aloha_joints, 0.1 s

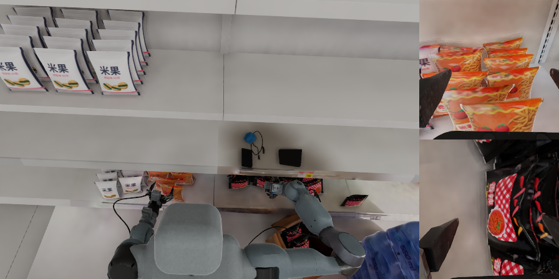R joints -32 15 -28 91 5 -7 -35, 487 -401 246, 45 21 -87, 90 -11 43, 93. L joints 102 -73 -32 -129 -13 13 2, 413 199 385, 95 -17 -27, -18 -98 1, 101. Camera -82 -36 1602, 55 0 -84, 4 -100 2
[1.787, -1.279, -0.553, -2.247, -0.233, 0.220, 0.027, 1.00, -0.552, 0.266, -0.493, 1.584, 0.089, -0.118, -0.605, 0.92]

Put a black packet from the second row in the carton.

[1.787, -1.279, -0.553, -2.247, -0.233, 0.220, 0.027, 1.00, -0.505, 0.338, -0.485, 1.491, 0.071, -0.112, -0.662, 0.81]
